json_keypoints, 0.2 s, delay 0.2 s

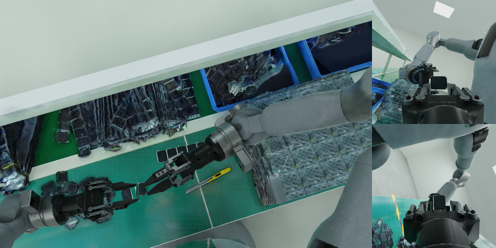R 232 72 306, -34 94 9, 32 3 95, 50. L 231 112 304, -3 -98 18, -95 8 31, 36. Camera 145 5 1157, 25 -5 -97, -21 -98 0
{"right": {"points": [273.3, -40.1, 295.5, 221.3, 71.2, 272.8, 243.4, 73.1, 339.1]}, "left": {"points": [233.8, 229.8, 282.6, 204.4, 114.1, 313.1, 257.0, 109.6, 295.8]}}

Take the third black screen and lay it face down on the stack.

{"right": {"points": [274.5, -29.7, 296.0, 222.5, 81.6, 273.3, 244.4, 83.5, 339.3]}, "left": {"points": [233.7, 229.9, 282.8, 209.8, 113.7, 311.5, 251.7, 110.1, 297.7]}}
